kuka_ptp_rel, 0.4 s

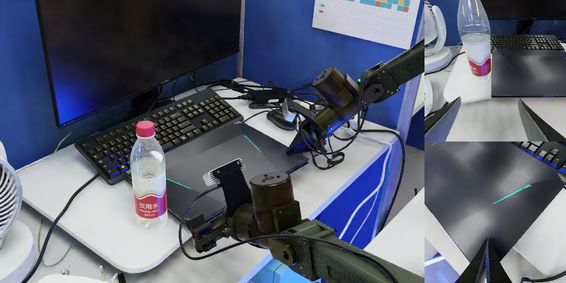R joints 32 83 44 -6 -6 -8, 317 -84 41, 52 46 -72, 66 -75 -1, 0. L joints -18 29 11 -1 -12 -2, 262 253 90, 93 -9 -35, -10 -99 -2, 87. Camera -214 755 653, 59 -63 -51, -73 -68 0

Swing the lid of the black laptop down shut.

R: PTP_REL {A1 0.25, A2 -0.10, A3 -0.52, A4 0.92, A5 0.41, A6 0.44}
L: PTP_REL {A1 0.22, A2 -0.07, A3 -0.19, A4 0.27, A5 0.05, A6 0.54}
L: GRIP(87.8)
